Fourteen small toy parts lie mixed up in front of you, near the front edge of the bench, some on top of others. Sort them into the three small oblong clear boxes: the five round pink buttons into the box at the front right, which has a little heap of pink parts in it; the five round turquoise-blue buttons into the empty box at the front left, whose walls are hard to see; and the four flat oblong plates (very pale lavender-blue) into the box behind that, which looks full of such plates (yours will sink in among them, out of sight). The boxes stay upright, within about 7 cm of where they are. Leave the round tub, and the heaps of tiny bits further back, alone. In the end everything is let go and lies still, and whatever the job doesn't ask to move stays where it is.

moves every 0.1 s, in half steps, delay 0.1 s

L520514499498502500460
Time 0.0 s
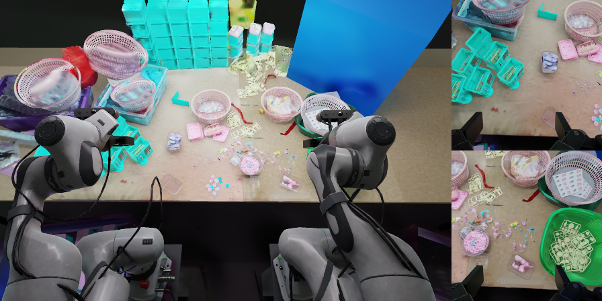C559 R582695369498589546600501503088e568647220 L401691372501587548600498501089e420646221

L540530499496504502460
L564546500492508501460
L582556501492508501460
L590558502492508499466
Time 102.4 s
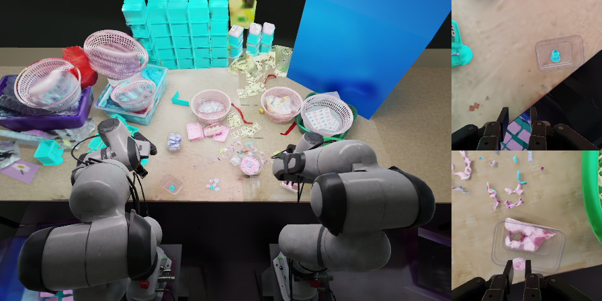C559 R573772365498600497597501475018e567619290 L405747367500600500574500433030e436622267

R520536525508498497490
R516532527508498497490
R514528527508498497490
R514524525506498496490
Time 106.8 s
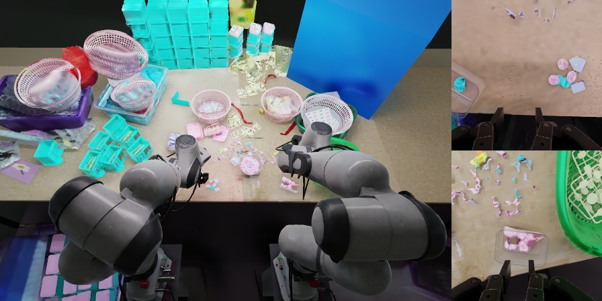C559 R576757369500600500597500476026e565619275 L461767363498600499600502500043e439622280

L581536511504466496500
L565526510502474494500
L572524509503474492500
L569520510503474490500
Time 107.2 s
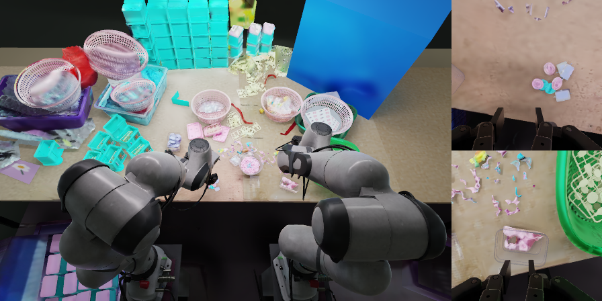C559 R576758368500600499597500476026e565619275 L471772363496600499599504515043e439622289

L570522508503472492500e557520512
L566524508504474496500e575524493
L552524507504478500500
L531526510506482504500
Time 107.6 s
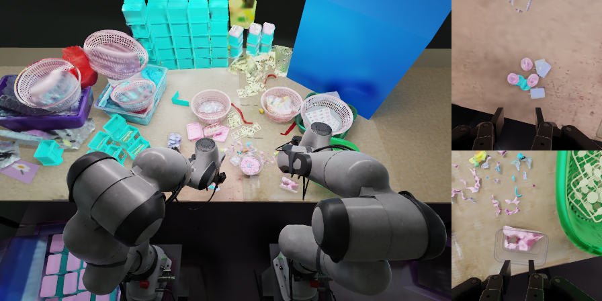C559 R576758368500600499597500476026e565619275 L482773362502600498597499526043e441623293

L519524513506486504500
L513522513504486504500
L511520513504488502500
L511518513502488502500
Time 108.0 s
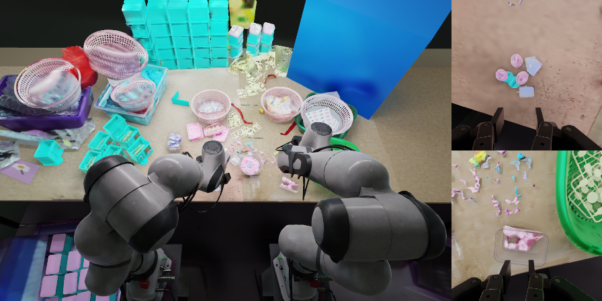C559 R576758368500600499597500476026e565619275 L486775362500600499595500532043e448625291

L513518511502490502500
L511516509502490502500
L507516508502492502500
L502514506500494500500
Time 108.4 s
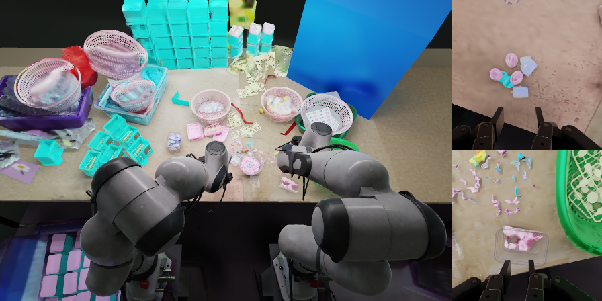C559 R576758368500600499597500476026e565619275 L488776362500600500594500534043e451626291

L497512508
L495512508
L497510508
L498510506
